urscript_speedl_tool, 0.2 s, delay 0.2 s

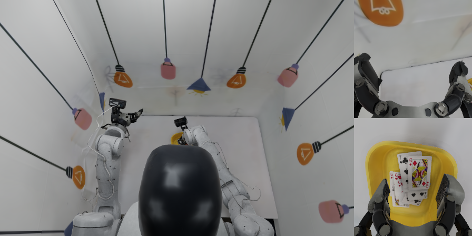R 58 1155 466, -16 95 28, 94 6 35, 86. L -230 894 537, 18 29 94, 98 1 -19, 120. Camera 1228, 1 88 47, 100 -1 0

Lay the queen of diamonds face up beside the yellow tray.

speedl(in_tool([-0.021, 0.007, 0.050, -0.02, -0.01, -0.01]), a=5) # right
rq_move(74) # right
speedl(in_tool([0.000, 0.000, 0.000, 0.00, 0.00, 0.00]), a=5) # left
rq_move(0) # left
